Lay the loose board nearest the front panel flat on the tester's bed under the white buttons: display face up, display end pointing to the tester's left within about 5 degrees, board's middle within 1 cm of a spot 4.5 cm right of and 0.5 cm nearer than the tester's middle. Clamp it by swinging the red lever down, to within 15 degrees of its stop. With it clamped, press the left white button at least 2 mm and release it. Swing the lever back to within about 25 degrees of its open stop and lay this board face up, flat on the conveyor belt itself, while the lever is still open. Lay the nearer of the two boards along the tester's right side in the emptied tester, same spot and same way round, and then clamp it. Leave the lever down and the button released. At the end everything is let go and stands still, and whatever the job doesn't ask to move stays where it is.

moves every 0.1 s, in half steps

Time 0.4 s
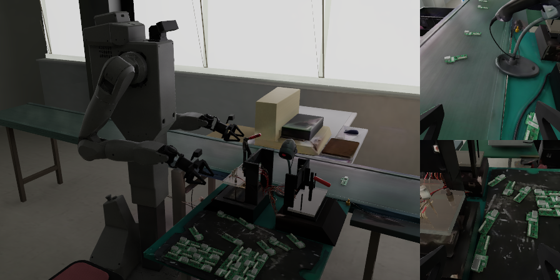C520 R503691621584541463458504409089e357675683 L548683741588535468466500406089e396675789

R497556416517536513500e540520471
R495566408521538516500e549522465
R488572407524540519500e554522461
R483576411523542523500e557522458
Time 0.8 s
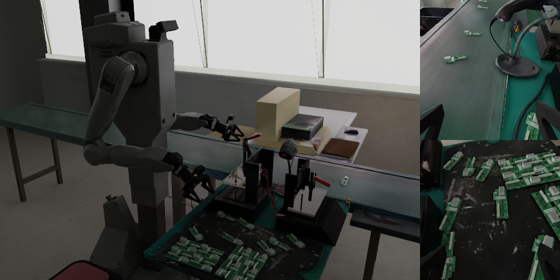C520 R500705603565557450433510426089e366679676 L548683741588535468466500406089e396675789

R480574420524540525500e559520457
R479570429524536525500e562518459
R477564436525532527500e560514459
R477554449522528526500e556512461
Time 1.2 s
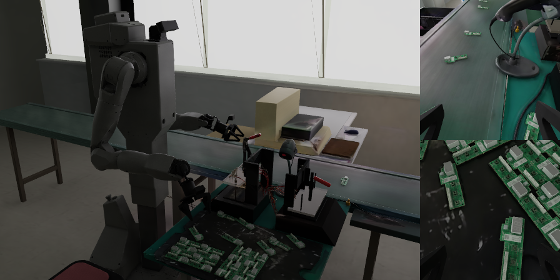C520 R494720590538577448415507448089e377682669 L548683741588535468466500406089e396675789

R481542460519522523500e549508465
R485532471516516520500e541506472
R488524479512510515500e532504478
R495512487507506508500e521502486
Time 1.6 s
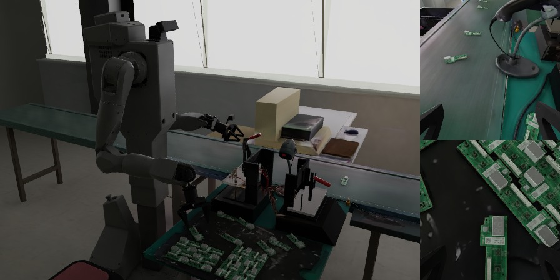C520 R491725585523585453410501457089e384683664 L548683741588535468466500406089e396675789

R497506492504502505500e508500493
R497504499
hold
hold
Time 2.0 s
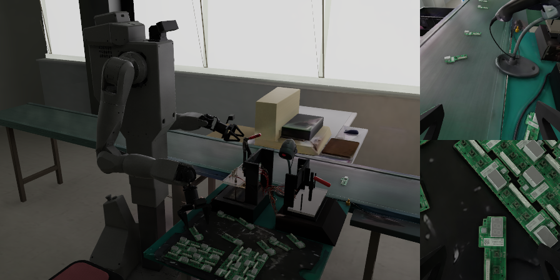C520 R491726584522586454409501458089e385683663 L548683741588535468466500406089e396675789

hold
R497506492500500500485
R500512487500500500485
R501518480501500502475e516502503
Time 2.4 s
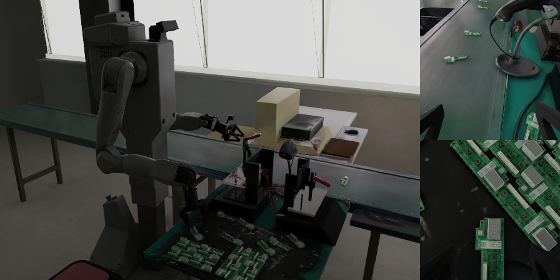C520 R490728583522586454409500458069e385683663 L548683741588535468466500406089e396675789

R503516480500502500484e522504507
R506516481500502500474
R510520492502500499484
R505516496500500500491
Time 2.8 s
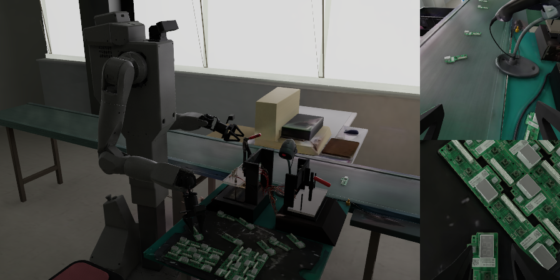C520 R490731578520586454409500459038e388683662 L548683741588535468466500406089e396675789

R505512496500500500495
R506514498500498500495e515502512
R507516495e517502513
R502516495
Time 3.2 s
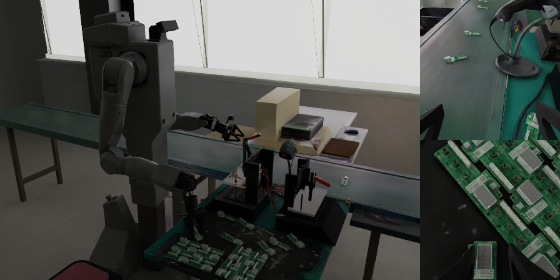C520 R491733576521586453409499458033e389684662 L548683741588535468466500406089e396675789

R503512503
R504512501
R506512500
R505512502e512502510
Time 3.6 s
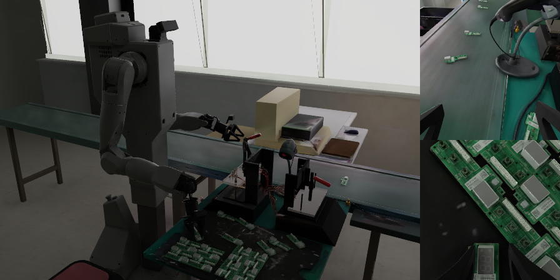C520 R491735576521586454409499458033e390684662 L548683741588535468466500406089e396675789

R503504503500500500476e511502513
R503500503502500499476
R504502505502500499488
R504502505500500500494
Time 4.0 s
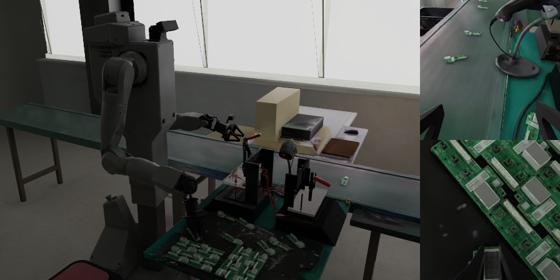C520 R491735576521586453409499458015e391684663 L548683741588535468466500406089e396675789

R503502503500500500494
R501502502500500500494
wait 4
R498482501500490500490
R501464502500482500490
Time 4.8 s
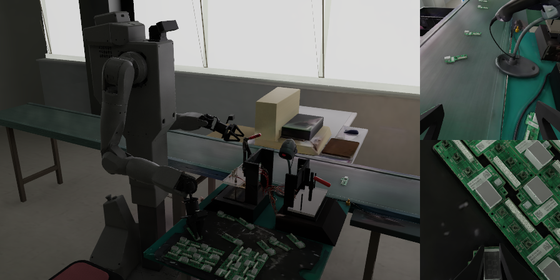C520 R492735577522587455411500455015e390683662 L548683741588535468466500406089e396675789

R501460508500464500490
R499462504497452499490
R493478505496446501490e394458364
R490490508497442503490e394438341
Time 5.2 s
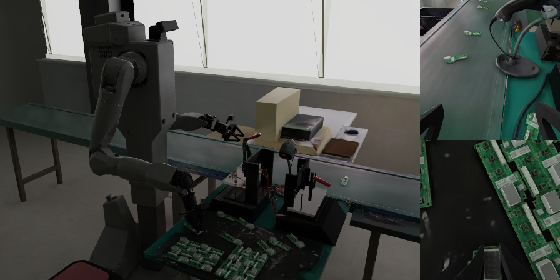C520 R493730580534586463425501433015e378680650 L548683741588535468466500406089e396675789

R499494520499434503490e400418317
R502492525498426501490e406394292
R499492526497418503490e415370271
R496494531497408503490e429346256
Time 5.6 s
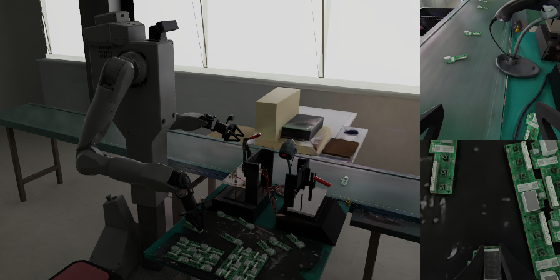C520 R495729582543586471442501418014e369673632 L548683741588535468466500406089e396675789

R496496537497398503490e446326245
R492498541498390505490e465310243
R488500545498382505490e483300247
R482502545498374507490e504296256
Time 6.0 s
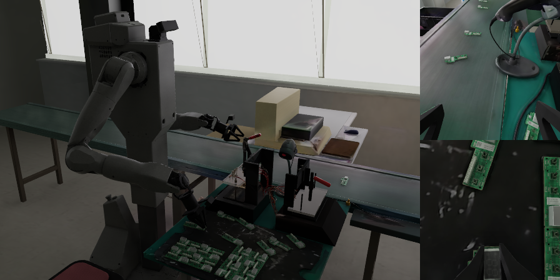C520 R499728588551585483466502406014e366662615 L548683741588535468466500406089e396675789

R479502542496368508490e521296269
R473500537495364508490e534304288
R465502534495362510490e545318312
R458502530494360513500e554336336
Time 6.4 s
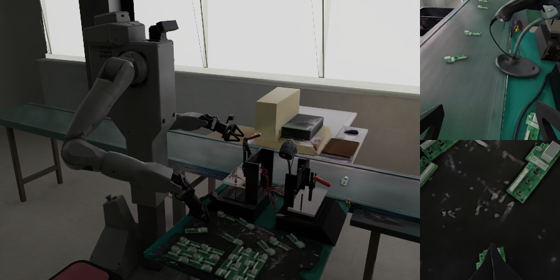C520 R502728596556583503503502400000e368650598 L548683741588535468466500406089e396675789

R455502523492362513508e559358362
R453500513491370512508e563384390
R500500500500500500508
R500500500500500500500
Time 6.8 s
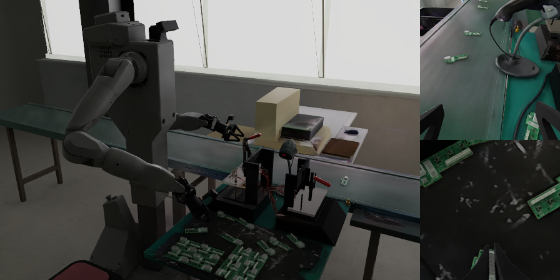C520 R503726595553583516533497406005e373640587 L548683741588535468466500406089e396675789

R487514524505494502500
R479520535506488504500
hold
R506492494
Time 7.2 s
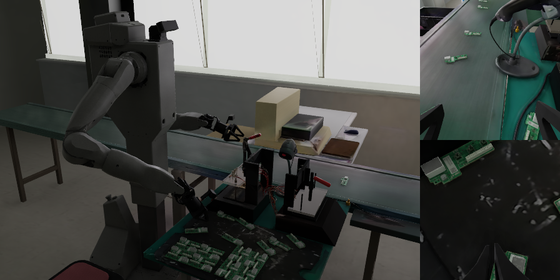C520 R500730602551583522537502407005e373641588 L548683741588535468466500406089e396675789

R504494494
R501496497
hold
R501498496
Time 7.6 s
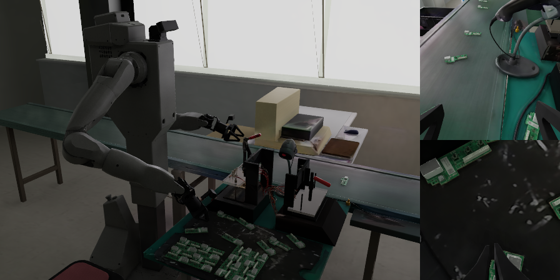C520 R500729601551583522537501407005e373641588 L548683741588535468466500406089e396675789

hold
hold
hold
R496500489499512498536
R492498477499522498536
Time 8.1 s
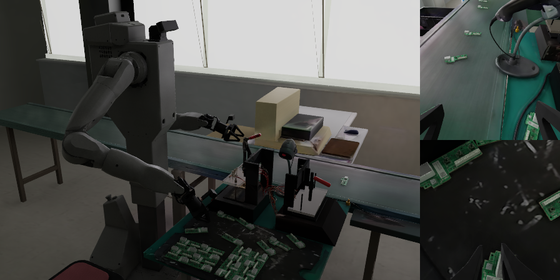C520 R502728598554582517532499405027e372641589 L548683741588535468466500406089e396675789

R480504469501530497517
R472512474503534497500
R477536489504524499500
R488554509504508501500
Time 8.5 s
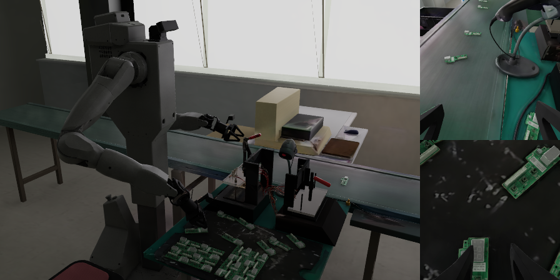C520 R499730591558581507514498401036e367642591 L548683741588535468466500406089e396675789

R502546518
R508528504
R507510502500500500473
R504502501500500500473
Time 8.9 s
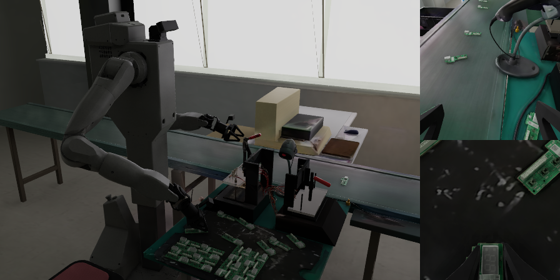C520 R500735594558581508513500401019e368646594 L548683741588535468466500406089e396675789

R501502502500500500486
R499502503500500500495
R498504501500500500495
R499502503500500500495
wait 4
R500484500500496500490
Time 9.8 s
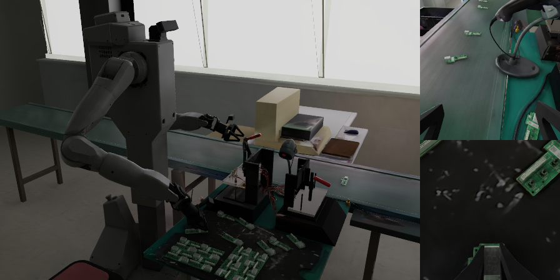C520 R500735593558581508513500401014e369646594 L548683741588535468466500406089e396675789

R500466500500494500490
R499460503500476500490
R500458506500460500490
R503472503496452499490
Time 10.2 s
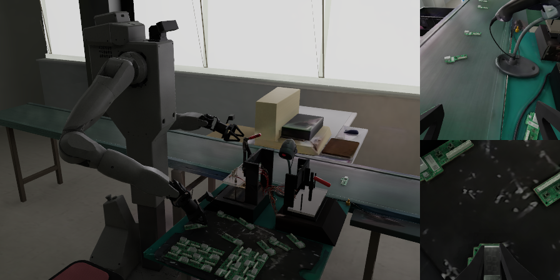C520 R498729597555581521533501406014e370640589 L548683741588535468466500406089e396675789

R508480499495452498490
R508490499497450499490
R508492504499450498490
R510494505499454498490
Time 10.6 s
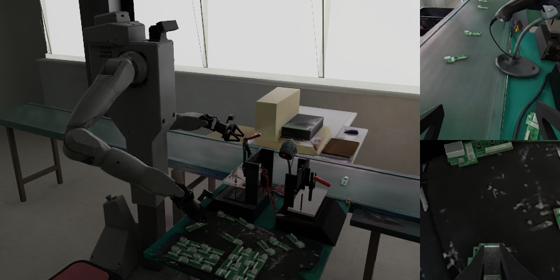C520 R498728598546581536562500421014e375635584 L548683741588535468466500406089e396675789

R510498505499456498490
R511516500499474498490
R513532500499490498490
R506534504
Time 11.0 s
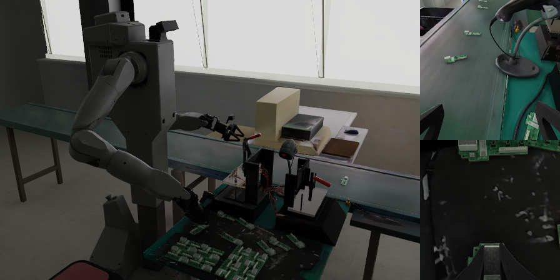C520 R499731598538581544576499435014e381638584 L548683741588535468466500406089e396675789

R499532509
R502514506502500499520
R501504502500500500520
R500500500500500500517
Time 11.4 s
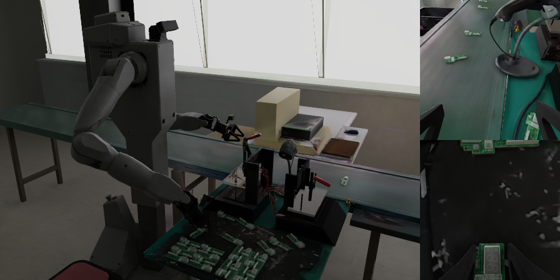C520 R499735599538581545577499436032e382640585 L548683741588535468466500406089e396675789

hold
hold
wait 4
R500482500
R501466502
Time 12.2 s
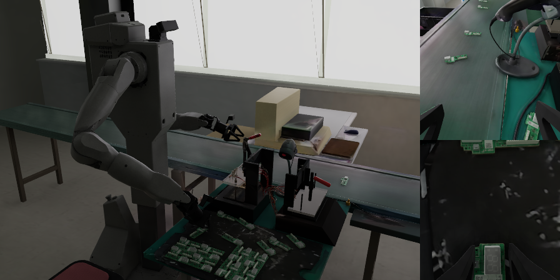C520 R499734600538581545577500436033e381639585 L548683741588535468466500406089e396675789

R499468503504518494505
R498474494507538489505
R481500500509548490507
R467518516511546494505
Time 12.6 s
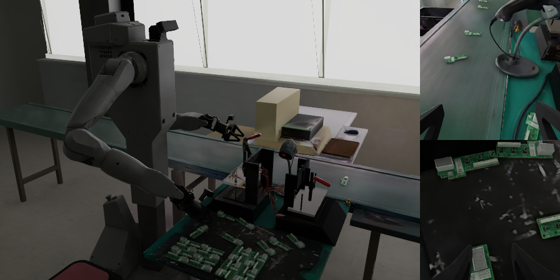C520 R501727596556576534557496418039e374636585 L548683741588535468466500406089e396675789

R474518516510548492505
R480512520511548490500
R483510517509548488500
R481512518509546488500
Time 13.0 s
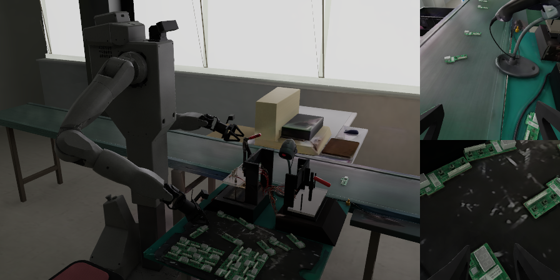C520 R500727596572568515524496403042e364640591 L548683741588535468466500406089e396675789

R481512519508546487500
R485512518505548485500
R486512520503548486500e459558581
R488510521503548486500e464564589
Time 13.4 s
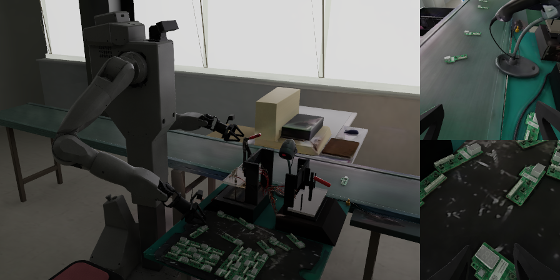C520 R498728596579560489490495401042e357648602 L548683741588535468466500406089e396675789

R490508520503550484500
R490508519503548484500
R493506515501548485500
R493504511496548484500
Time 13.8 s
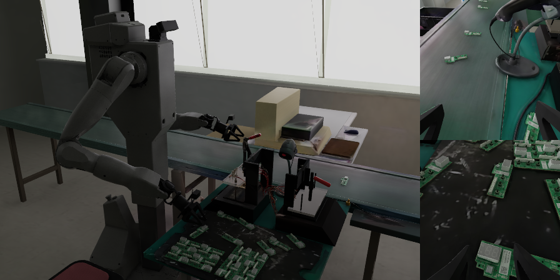C520 R497729597577551461456497410042e354660619 L548683741588535468466500406089e396675789

R496502512497540486500
R498504513498534490500
R498502505499526492500
R501500502500518494500
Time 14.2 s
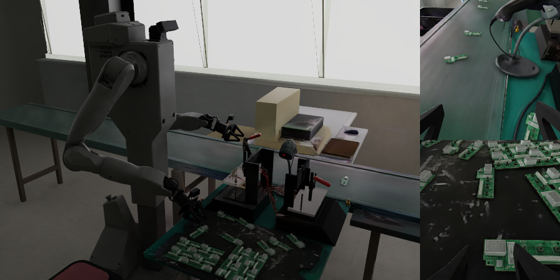C520 R496729600570545444438500422042e355668633 L548683741588535468466500406089e396675789

R500502500499508498500
hold
R501498496
R499500496
R499500496
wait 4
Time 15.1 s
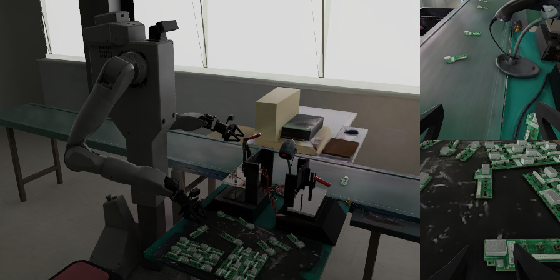C520 R496729600569545443436500423042e356669634 L548683741588535468466500406089e396675789

R507508489
R514514480500496500500
R518522479
R515526482
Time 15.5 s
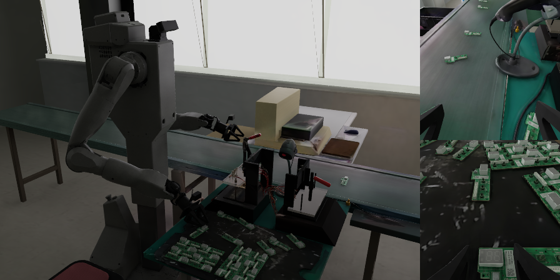C520 R498732596569544443437499423042e358669633 L548683741588535468466500406089e396675789

R508526493
R503522501
R501514508502498499472
R501508508502498499472
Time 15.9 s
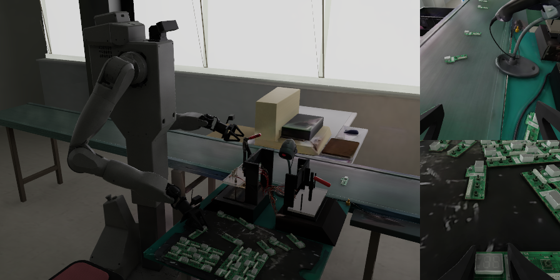C520 R499734594569544443437499423027e360670633 L548683741588535468466500406089e396675789

R503504508502498499484
R503502508502498499491
R501502508500498500491
R500502506500498500491
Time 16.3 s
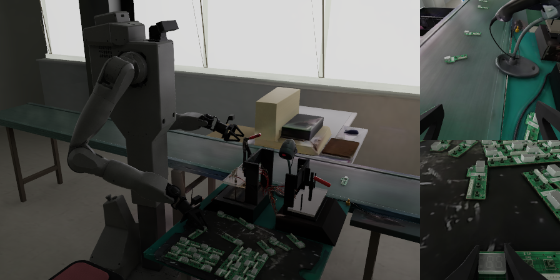C520 R499734594570543443437499422024e360670633 L548683741588535468466500406089e396675789

R499502504
hold
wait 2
R501484502
R501466502
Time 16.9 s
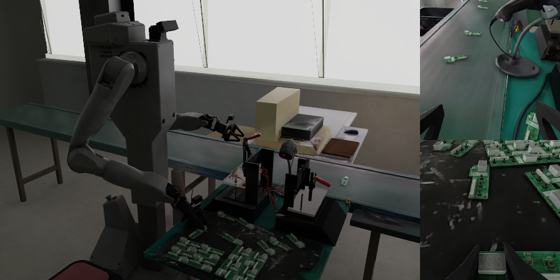C520 R499734595570544444438500422024e360669633 L548683741588535468466500406089e396675789

R502444523500496500490
R500432542500494500490
R502434570500492500490
R503444590500490500490
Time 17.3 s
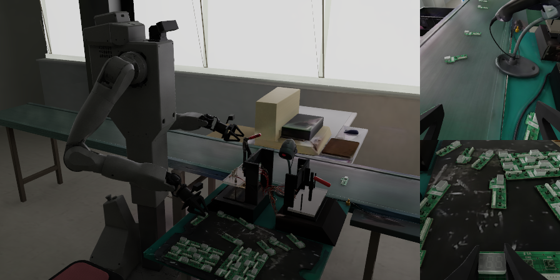C520 R500722606573544448442500419024e356668632 L548683741588535468466500406089e396675789

R506450604500488500490
R506452604500488500490
R518460602499490498490e499518551
R529468598499492498490e512528564
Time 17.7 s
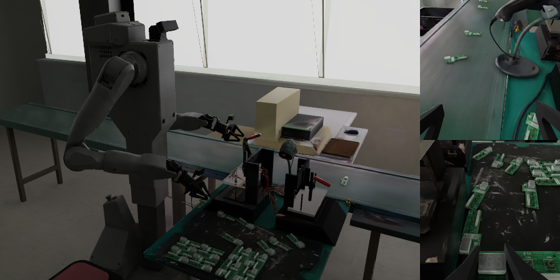C520 R503713626578543454450499414024e355669637 L548683741588535468466500406089e396675789

R539482596502494499490
R545494594503492501490
R553488570
R553486558497498497490e541530560
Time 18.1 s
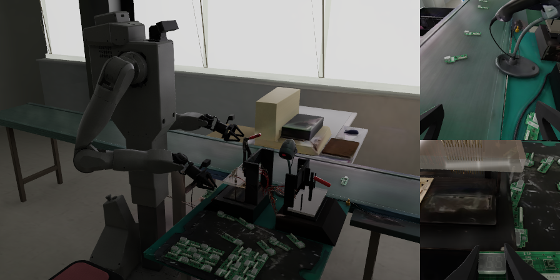C520 R511712646580544459455499411024e361675647 L548683741588535468466500406089e396675789

R547496553499496498490e538526563
R543500561
R538504552502498499490
R540500541
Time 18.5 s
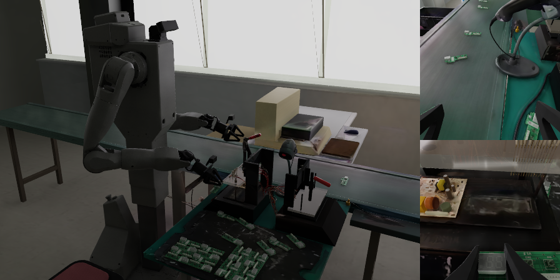C520 R519713659582544463458502409024e368679657 L548683741588535468466500406089e396675789

R536498523497500499490e531514540
R531500521e526512542
R525500521
R519502523501498502490
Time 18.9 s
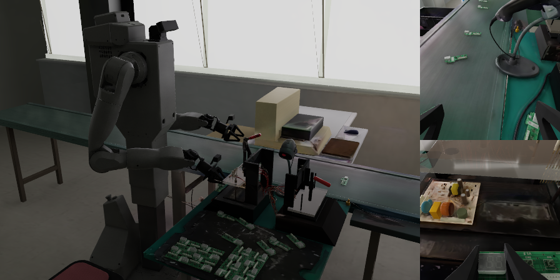C520 R524713663582544463459500409024e372681663 L548683741588535468466500406089e396675789

R516500509
R513498500e508504523
R508498497e504502522
R500500494
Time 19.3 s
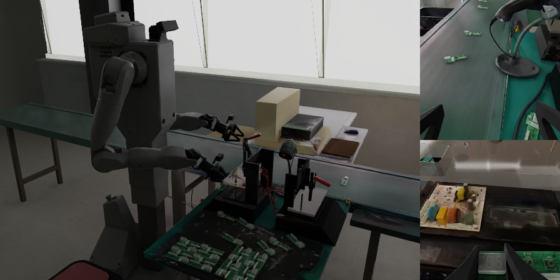C520 R526713663582544463459499409024e374681665 L548683741588535468466500406089e396675789

hold
R497502497
R499502496
R499502496
hold
R515502488500504500490 L504484492500502500496
R530504478500508500490 L507464483500504500500
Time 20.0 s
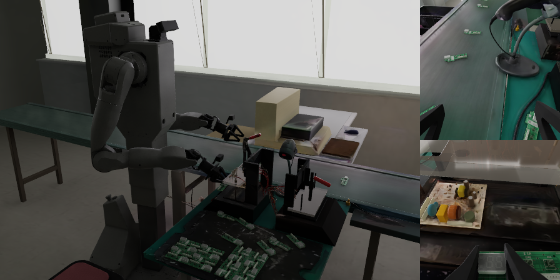C520 R527714663581545462458499409024e375682666 L548682741588536468466500406087e397676789

R545502471500510500490 L514428467500506500484
R552494468499510498490 L519402453500510500487
R549496472499508498490 L522388443499512498481
R542498476501508497490e544506529 L522386443499512498489
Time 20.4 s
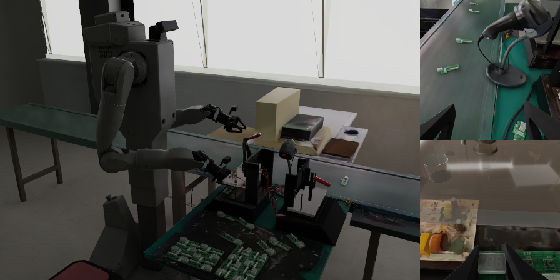C520 R535714657579544457453499412024e384683668 L550666732585538463460500408063e407679786

R535502479502506499490e537504531 L516398433499512498484
R531500487502506499490 L510404422499510498491
R523508498 L502422410499508498490
R517508494 L497432403499508498500e569512460
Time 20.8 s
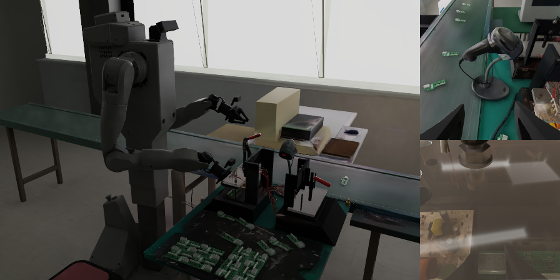C520 R539716655577545455450500413024e389684672 L551650716582538458454500411047e422683781

R509506495 L488454396497506499500e581508507
R505506496 L482466392500508500500
R503504497500502500514e505500513 L485476399504506499500
R501504497498502501511e504500516 L485478393506506498500e603496503
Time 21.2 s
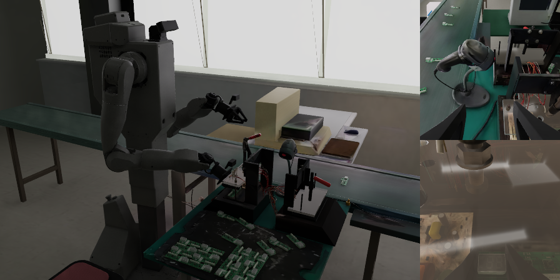C520 R540716654578544455450500414026e390684672 L547645699581539455452499412046e437683785

R502504499501500502508 L481474383501508497500
L482472385499508498500
R491492505 L492478395
R483482511 L491482386499504498500
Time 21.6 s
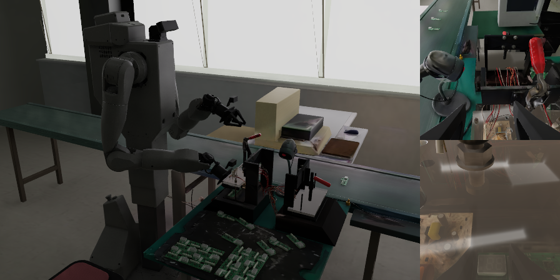C520 R540716654577544455450499414034e389684674 L543642674579539452448501415046e450683774

R459490521500494500500 L505488396
R443496529499488498500 L517496407497498499500
R436506534500486500500 L524502425
R438510522499488503500 L524502438500496500500
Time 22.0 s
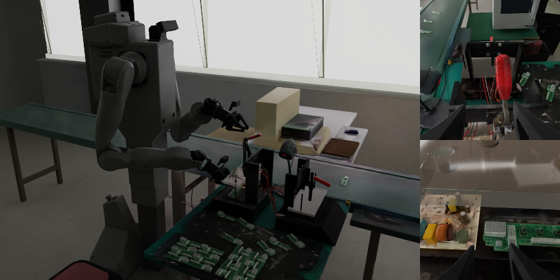C520 R530715660580545460455500411034e379682673 L545643657579539453449501414046e454682760

R457504516498492501500 L516498456
R473500514499494498500 L512498468
R489496506 L505498483
R497496503 L504498494
